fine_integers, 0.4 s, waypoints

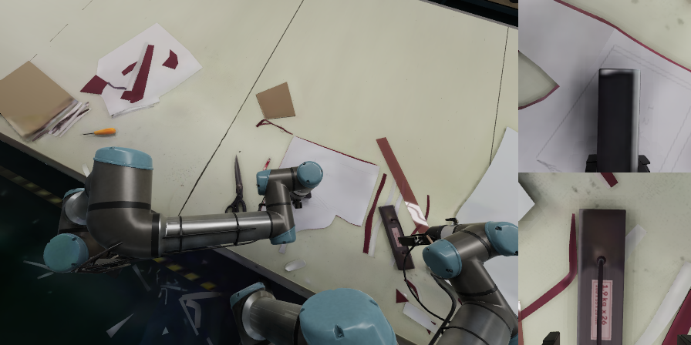R 535 -683 122, 0 0 -100, -56 83 0, 88. L 520 -236 39, 0 0 -100, 87 49 0, 30. Camera 294 -178 920, 28 13 -95, 42 -91 0
53513,-68314,12239,-9133,30004,22,8760,52000,-23642,3947,-15903,-27077,9,3038

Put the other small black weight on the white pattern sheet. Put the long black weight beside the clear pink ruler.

51046,-66821,16039,-9143,30047,74,8760,51904,-23908,2947,-15693,-27202,12,5549
